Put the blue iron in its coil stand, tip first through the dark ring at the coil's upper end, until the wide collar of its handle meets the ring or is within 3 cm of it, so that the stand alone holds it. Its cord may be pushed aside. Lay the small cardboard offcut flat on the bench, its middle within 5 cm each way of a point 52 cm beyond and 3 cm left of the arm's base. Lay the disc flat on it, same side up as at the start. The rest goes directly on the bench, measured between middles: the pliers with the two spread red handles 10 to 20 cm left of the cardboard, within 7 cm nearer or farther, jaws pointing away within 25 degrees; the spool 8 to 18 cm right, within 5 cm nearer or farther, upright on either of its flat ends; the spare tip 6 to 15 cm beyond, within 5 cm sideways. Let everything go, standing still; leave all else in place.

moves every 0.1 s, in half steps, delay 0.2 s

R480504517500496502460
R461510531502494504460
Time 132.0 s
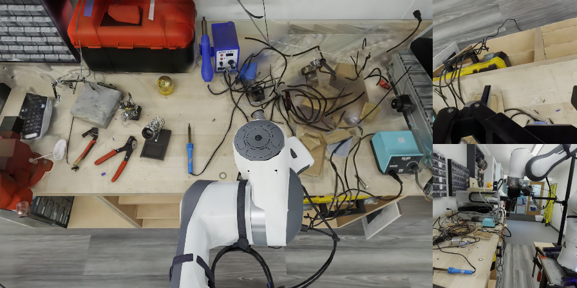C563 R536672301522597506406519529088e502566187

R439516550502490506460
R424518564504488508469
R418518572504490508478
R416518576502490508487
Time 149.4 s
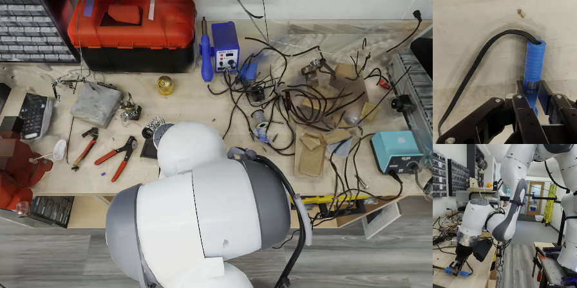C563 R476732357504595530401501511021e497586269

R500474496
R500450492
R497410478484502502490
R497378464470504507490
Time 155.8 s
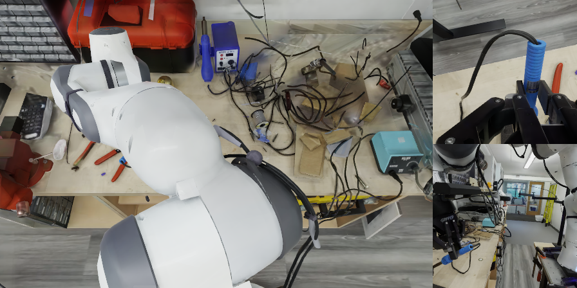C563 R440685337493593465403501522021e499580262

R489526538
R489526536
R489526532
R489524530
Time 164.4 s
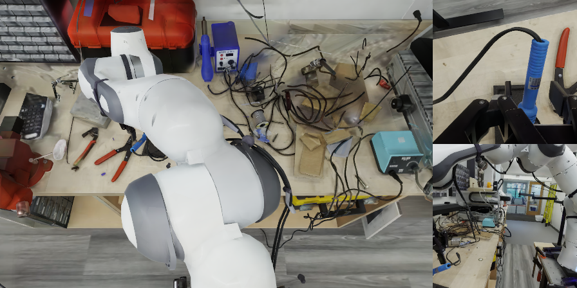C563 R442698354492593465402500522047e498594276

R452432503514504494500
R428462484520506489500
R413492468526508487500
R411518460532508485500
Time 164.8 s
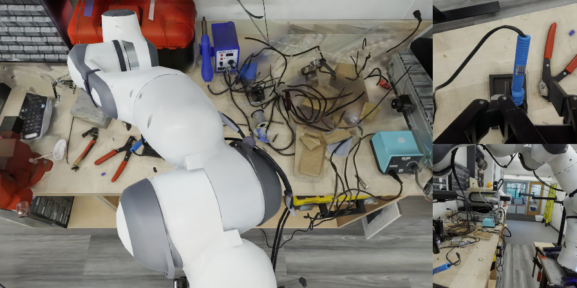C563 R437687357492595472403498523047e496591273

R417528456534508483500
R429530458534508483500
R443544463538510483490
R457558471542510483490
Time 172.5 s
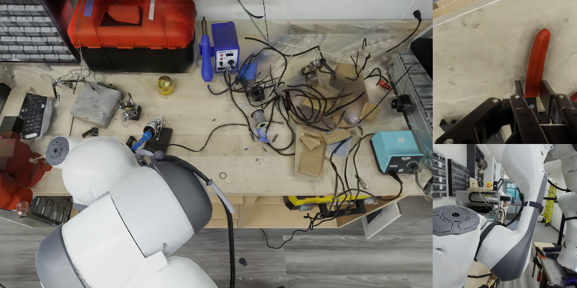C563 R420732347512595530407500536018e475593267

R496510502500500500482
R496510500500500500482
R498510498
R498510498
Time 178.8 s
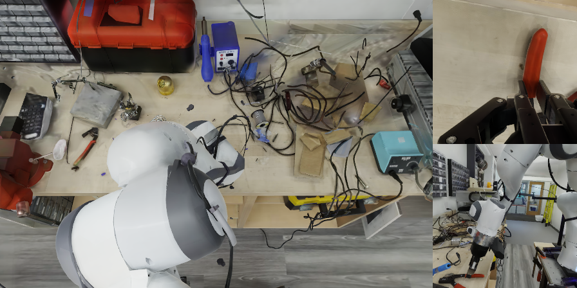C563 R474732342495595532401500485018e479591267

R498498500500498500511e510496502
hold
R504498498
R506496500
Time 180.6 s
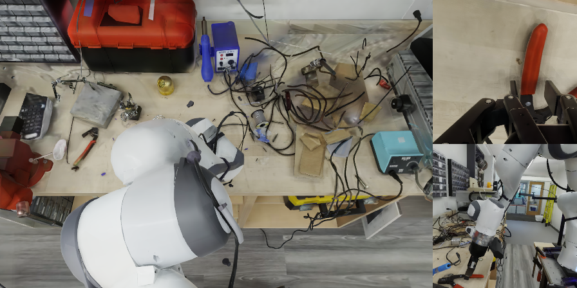C563 R473731343495595532401500484036e480591267

hold
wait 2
R502474492500502500500
R502448484500504500500
R535424479496518498500
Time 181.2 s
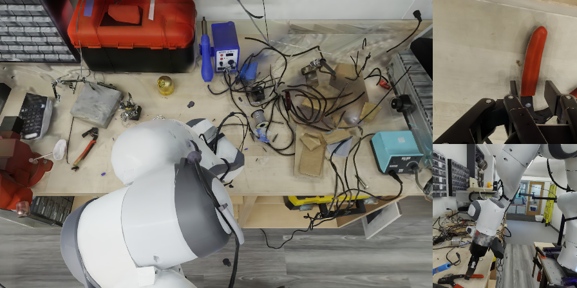C563 R473731343495595532401500484036e480590266

R561410476492532498500
R582426484490536498500
R590450494490534498500
R592472500490532498500
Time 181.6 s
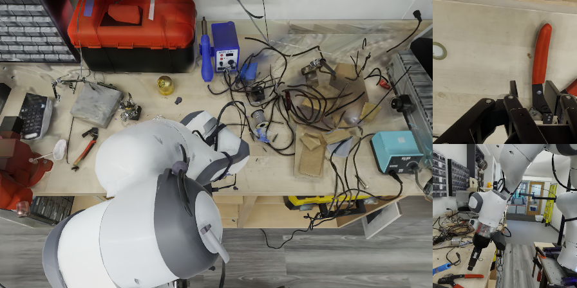C563 R481720340500595530400501496036e477587262

R572488500490522498500
R572494504488522498540e499526528
R574498512488522496540e517524538
R585494522488526496540
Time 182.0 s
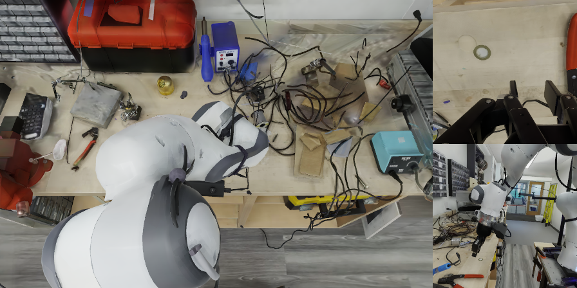C563 R494715340504596528401501511038e478586262

R563494526490520498535
R561494532490520500526
R563494534496520502518
R543494527496514504509
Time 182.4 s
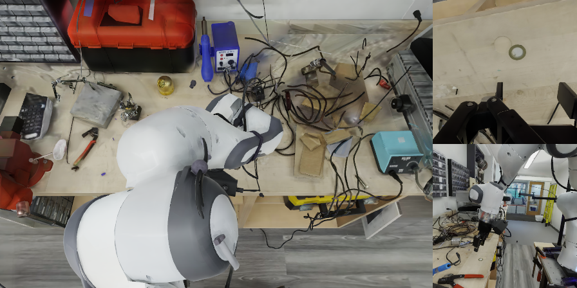C563 R507715341509597524403504523072e483587266

R523496519496508504500
R502498510494502502500
R488498506
R484498504
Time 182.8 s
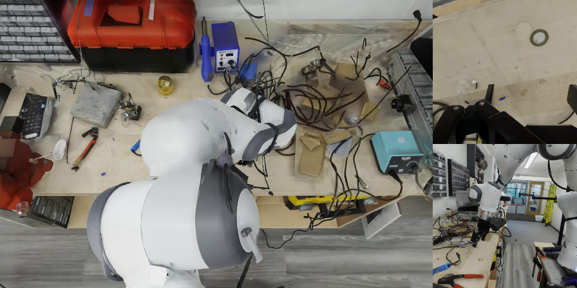C563 R515715344510597524404503529082e488588268

R486498504
R492500506
R498504504
R500508500
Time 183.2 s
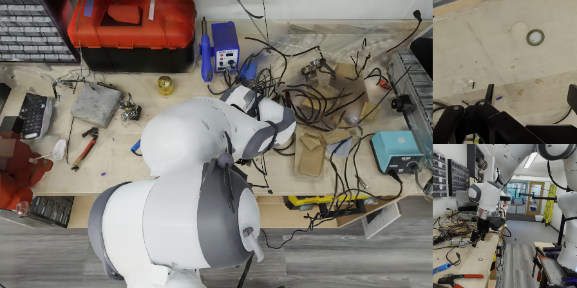C563 R513713345509597523404502527082e488588269

R500508496496506500500
R500506492496506502500
R498500490498506502500
R496496490498506504500
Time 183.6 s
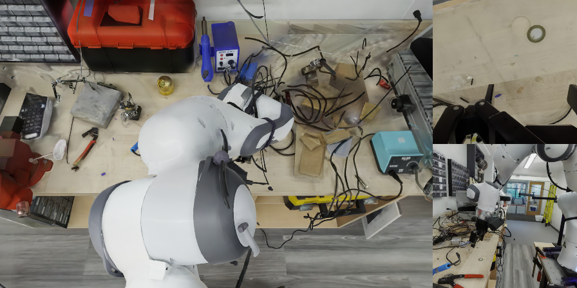C563 R513715346510597523404504526082e487590270

R496494492498506504500
R496494492498506504500
R496494492498504504500
R494496492
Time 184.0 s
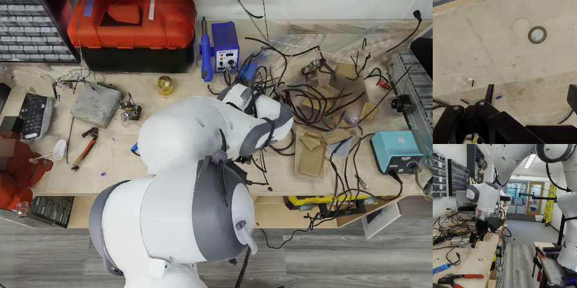C563 R514715346511597523404504527082e487590270

R494496492
R494496492
R494496492
R494496494
R494496494
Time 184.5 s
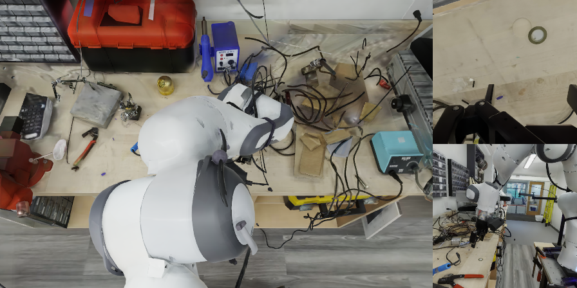C563 R514715345510597522404504528082e487590270

R496496494
R496498494
R496500494
R498502494
R498502494
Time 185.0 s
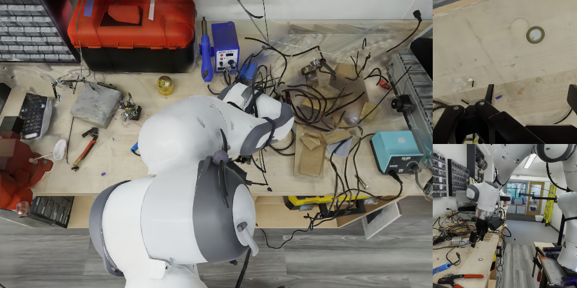C563 R513714345510597522404503528082e487590270

R498502494
R498502498e498500500
R496502508504500502500e500500500
R495502524508500502500e502500502
R493502544514496502500e506502504
R496500566520494499500e510502506
R502498594528490497500e516504510
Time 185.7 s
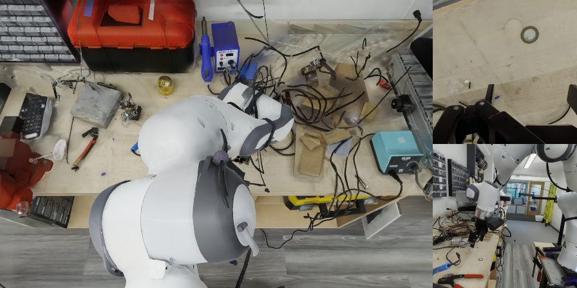C563 R511714346508597523405500532082e487590270

R511494622538488493500e520504511
R526486651546484485500e524506513
R548480673553484477500e528506515
R567472684555486469500e532508517
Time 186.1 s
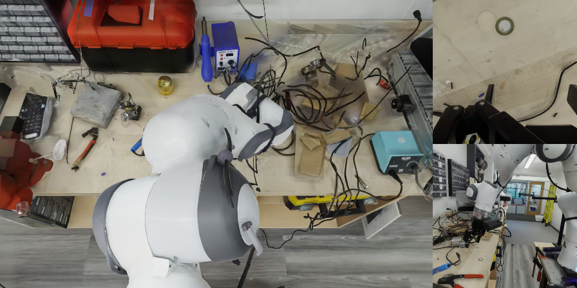C563 R506713354501595531408489537082e489590270

R587462686555492463500e534508517
R609454681551498455500e534508517
R630446671545506449500e536510517
R650440658539512443500e534510517
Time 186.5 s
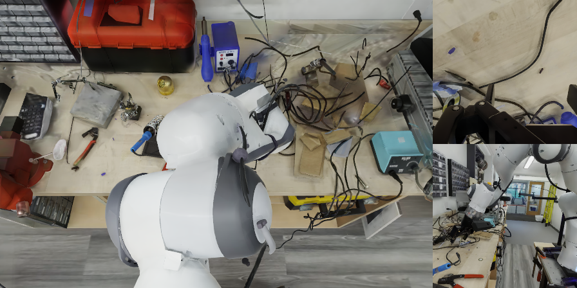C563 R509708377503585552409481537082e493590272

R670436644533520441500e534510515
R691442619520526437500e538512517
R706446593510532438500e540512517
R720456562498536440500e540512517
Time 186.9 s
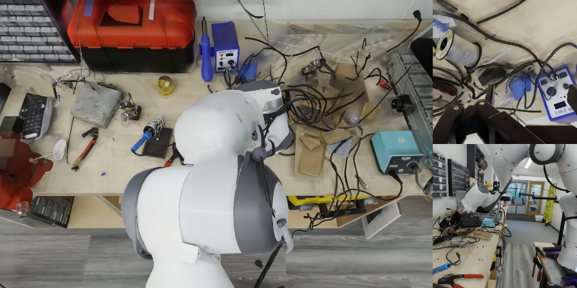C563 R524698397519573566413482546082e498591274

R725468530487540444500e540512515
R724482500475542451500e540514515
R717498470463544457500e540514513
R705516443451542465500e540514513
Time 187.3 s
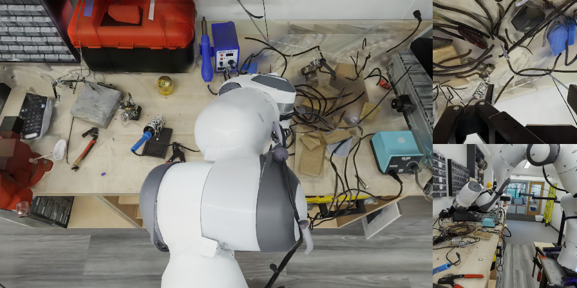C563 R549689407542566563423488563082e504591275

R686532419441540475500e540514513
R666548400436536486500e538514511
R639560384430530496500e538514511
R613572375428524506500e536516511
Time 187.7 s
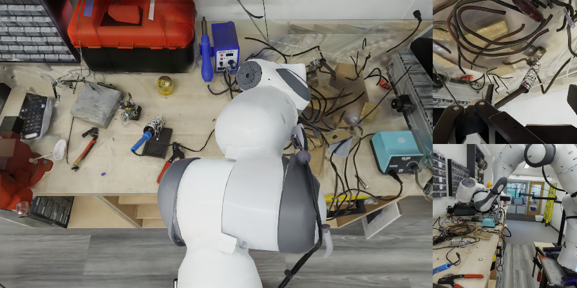C563 R574688402556570544440497580082e510592275

R585580370426518516500e536516509
R559584368429512524500e534516509
R533586371431506532500e532516509
R511584378435500536500e530516509
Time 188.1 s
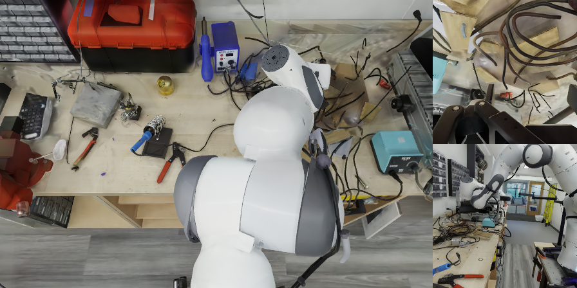C563 R587693390554581523453507588082e515592275

R493582384439494540500e530516509
R479576392443490541500e528516509
R469572401447486541500e524516509
R466564411451482539500e522516509
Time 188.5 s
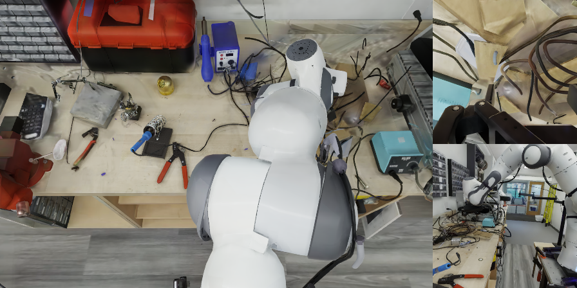C563 R589699380540591508458510590082e519592275

R462558419457480535500e518516510
R462554427459478531500e516516510
R466550433463478527500e512516510
R470544439465478521500e508516510
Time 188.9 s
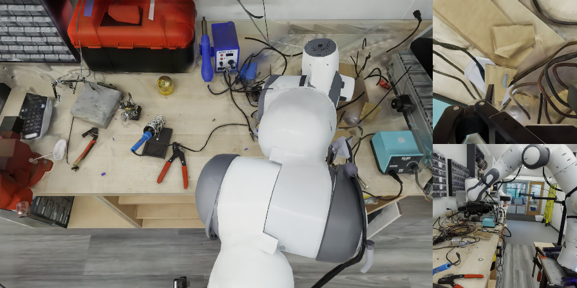C563 R587703375528596503457510590082e522592275

R475542443466478517500
R477540443466478515500
R477540443466478515500
R477540443466480515500
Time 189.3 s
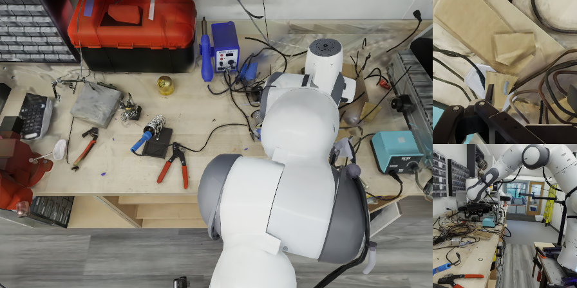C563 R586703375525597502456510589082e522593275

R481538448468480513500
R485532454472482511500
R489526460478484509500
R493516466482488506500
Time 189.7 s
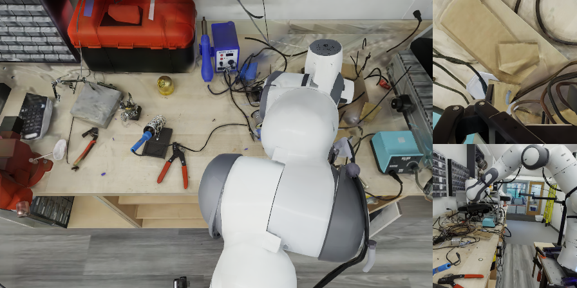C563 R584706372521598496453514587082e523593276

R495508474488490504500
R496500484492494502500
R496498490
R498496494
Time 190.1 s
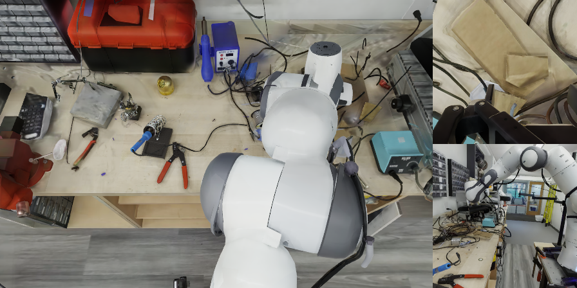C563 R584709368519598490448519583082e523595276

R498498496
hold
hold
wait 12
R504516500
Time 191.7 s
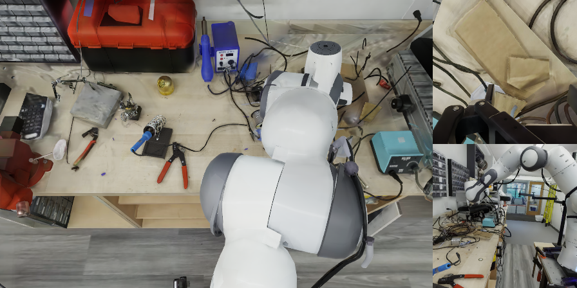C563 R583708368519598490447519583082e523594276

R508534502
R510548504
R514556510
R514558514
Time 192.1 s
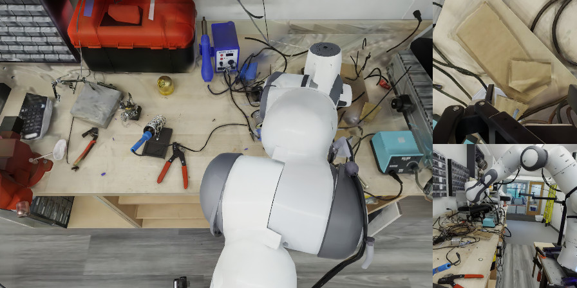C563 R583710366518598489447520583082e523595277

R516554516
R516546518
R517540520
R517536520
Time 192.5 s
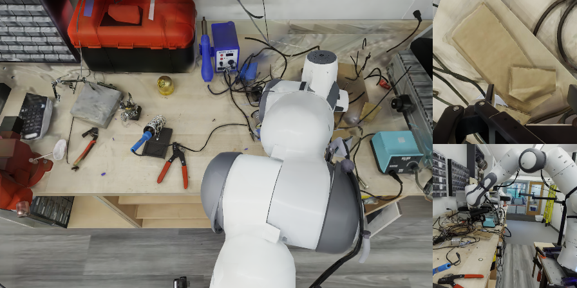C563 R583716365519597488447521582082e523597278

R517534522
R517534522
R515534522
R515528524
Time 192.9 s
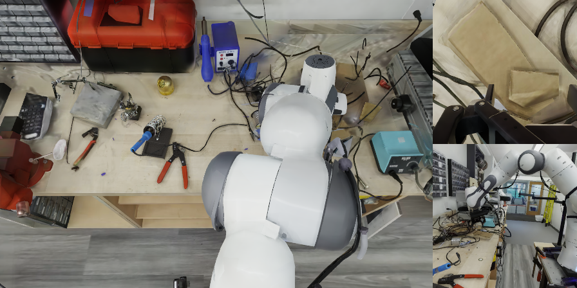C563 R584719365520597488447521582082e523598279

R513524524
R513520524
R513516524
R513516524
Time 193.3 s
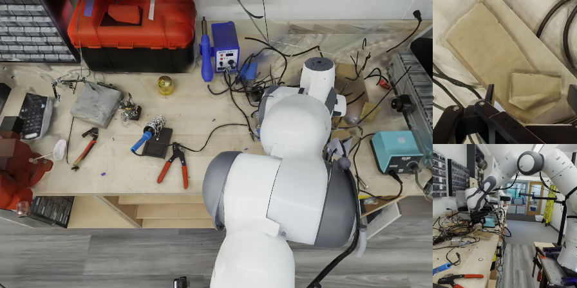C563 R584720365520597488447521582082e523599280

R511516524
R509516522
R506514518
R504508512
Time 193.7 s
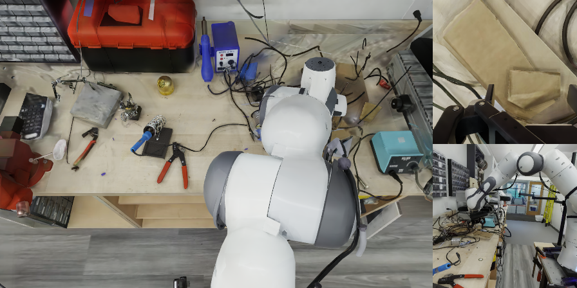C563 R585721367520597489448520583082e524600280

R502502506
hold
R498496498
R496496496
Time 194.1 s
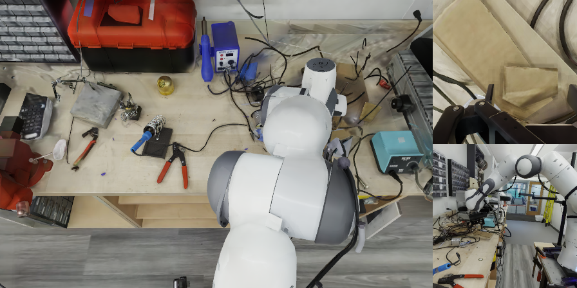C563 R586723368519598490448519583082e525602281

R496496496
R496496494
R498496494
R498496494
R498496494
R498496494
R498496494
R498496494
R498496494
R498498494
R498498494
R498500494
R498500494
R498500496
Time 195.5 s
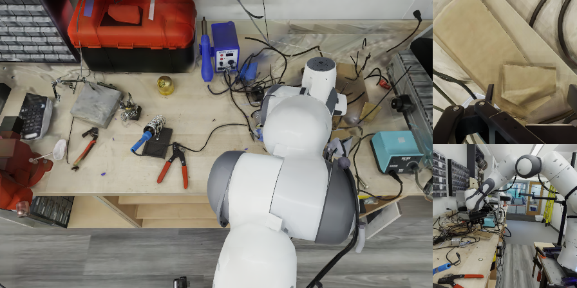C563 R586722369519598490447519583082e525602281

hold
hold
hold
hold
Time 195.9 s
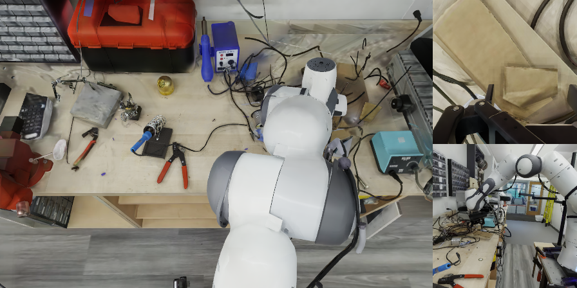C563 R586722368519598490447519583082e525602281

R500504500500498502500
R500508500500494502500
R502514502498492502500
R504516502498490500500
R506520504500492500500
R506522506500492500500
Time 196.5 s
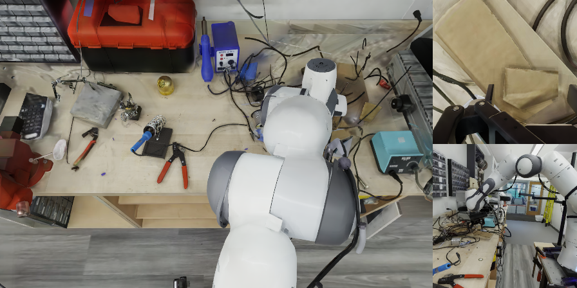C563 R585723367519598489445519581082e525602281

R508524508500494500500
R508528510
R510530512
R512530512
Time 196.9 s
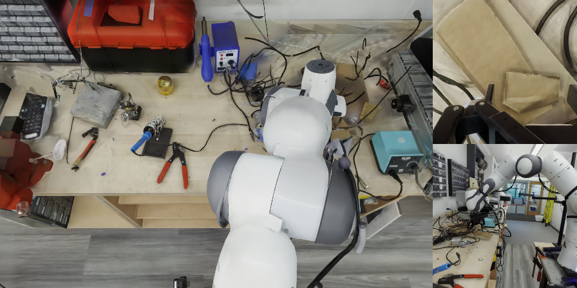C563 R585724367518598489442520579082e525602281

R512530514
R512530516
R512530518
R515530520506498498500
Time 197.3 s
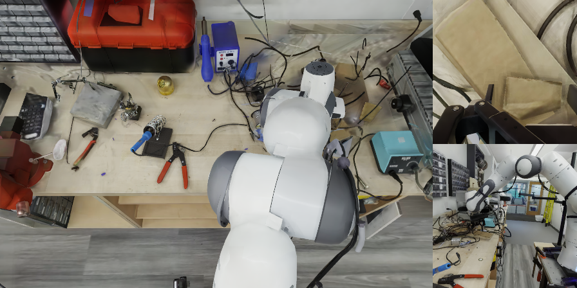C563 R584726366518598488442521579082e525603282

R515532522506498498500
R515532522506498498500
R515528520506498498500
R515524522506498498500
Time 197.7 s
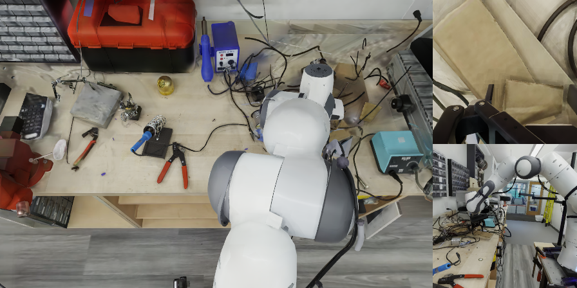C563 R584728366518598488442521579082e525604282

R515520522506500498500
R513518522
R513518522
R513518522
